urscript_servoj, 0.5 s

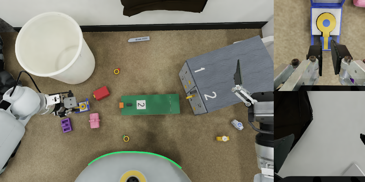R joints -90 82 38 111 -28 22 3, 464 -243 474, 98 13 18, -1 -80 61, 100. L joints 45 -51 6 -61 21 11 54, 378 354 34, 4 -17 -98, -97 -24 0, 17. Camera 306 1 860, 19 8 -98, 3 -100 -7
servoj([-1.5762, 1.4329, 0.6588, 1.9451, -0.4959, 0.3917, 0.0539]) # right
rq_move(0) # right
servoj([0.7935, -0.8916, 0.1134, -1.0640, 0.3674, 0.1965, 0.9489]) # left
rq_move(212) # left

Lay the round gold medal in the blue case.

servoj([0.7935, -0.8908, 0.1140, -1.0639, 0.3675, 0.1965, 0.9489]) # left
rq_move(172) # left
